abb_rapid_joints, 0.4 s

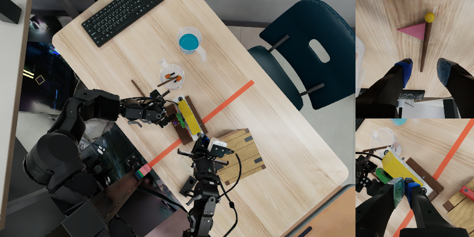R joints 18 37 -34 109 58 -6 -47, 312 -26 225, 49 62 -61, 56 -76 -32, 0. L joints -31 -29 64 74 -18 -44 82, 245 201 44, 1 40 -92, -100 1 -1, 31. Camera 251 21 1074, 4 5 -100, 78 -62 0
T_ROB_R: MoveAbsJ [17.5,36.9,-34.1,109.0,58.1,-5.7,-47.2], vmax, fine, tool0;
T_ROB_R: g_MoveTo 0.0;
T_ROB_L: MoveAbsJ [-30.5,-28.8,63.8,74.2,-18.4,-44.0,82.4], vmax, fine, tool0;
T_ROB_L: g_MoveTo 30.7;

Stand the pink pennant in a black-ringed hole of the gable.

T_ROB_L: MoveAbsJ [-29.8,-28.8,65.0,73.0,-14.6,-42.4,80.0], vmax, fine, tool0;
T_ROB_L: g_MoveTo 24.8;
